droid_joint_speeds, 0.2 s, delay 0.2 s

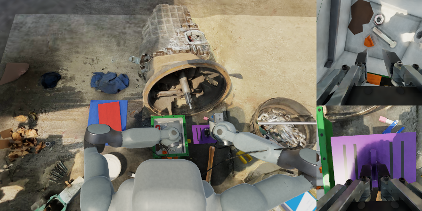R joints 0 26 -69 111 120 -25 47, 399 -248 220, 26 5 -97, 7 -100 -4, 8. L joints 9 -74 72 -84 -146 -10 -69, 333 -16 100, 2 4 -100, 34 -94 -3, 26. Camera 7 17 1583, 38 1 -93, 2 -100 -1

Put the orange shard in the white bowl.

[0.00, 0.00, 0.00, 0.00, 0.00, 0.00, 0.00, 1.00, 0.04, 0.01, -0.03, 0.05, -0.03, -0.02, 0.03, 0.75]
